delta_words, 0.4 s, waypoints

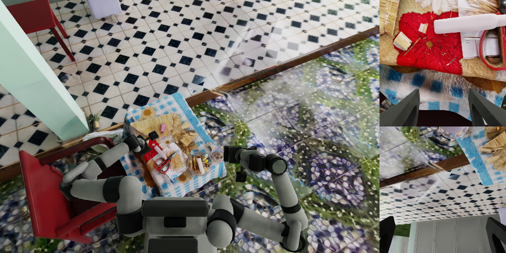R 228 871 380, 2 82 58, -100 1 2, 89. L -230 1128 504, 12 96 24, 58 13 -80, 47. Camera 1267, 2 87 50, 100 -2 0

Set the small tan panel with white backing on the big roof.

L left 11 down 50 away 53 tipaway 7 ccw 27 tipright 9 open 1
